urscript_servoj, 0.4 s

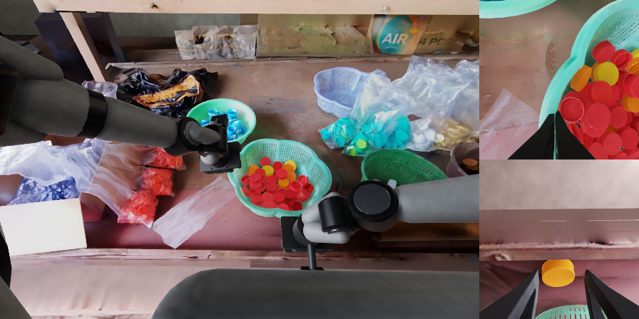R joints -57 54 -97 -127 -65 -5 -61, 308 -73 28, 20 0 -98, 1 100 0, 40. L joints -76 38 -101 -92 123 5 18, 501 87 86, 46 -31 -83, -11 -95 30, 1. Torso joints 612. Base. Camera 62 59 564, 69 1 -72, 2 -100 0
servoj([-1.0008, 0.9430, -1.6899, -2.2110, -1.1429, -0.0808, -1.0574]) # right
rq_move(140) # right
servoj([-1.3299, 0.6591, -1.7625, -1.5977, 2.1553, 0.0885, 0.3065]) # left
rq_move(253) # left
set_torso([0.612])
set_base([0.000, 0.000, 0.0000])

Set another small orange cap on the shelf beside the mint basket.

servoj([-1.0008, 0.9404, -1.6899, -2.2067, -1.1491, -0.0808, -1.0549]) # right
rq_move(141) # right
rq_move(255) # left
set_base([0.000, 0.000, 0.0002])
